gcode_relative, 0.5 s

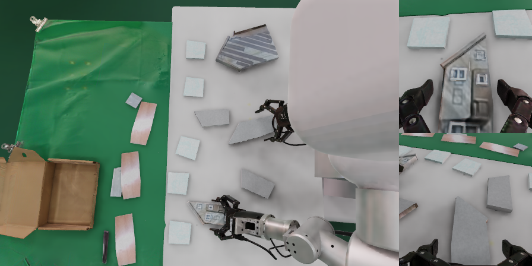R 68 -113 38, 61 22 -76, 35 -94 0, 105. L 220 226 14, 64 1 -77, 1 -100 -1, 94. Camera 279 105 990, 2 -18 -98, -100 -9 0

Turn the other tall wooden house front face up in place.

T1 G91 G1 X0.0 Y0.0 Z0.0 A0.0 B0.0 C0.0 S105.4
T2 G91 G1 X0.3 Y0.1 Z22.8 A0.0 B0.0 C0.0 S94.5
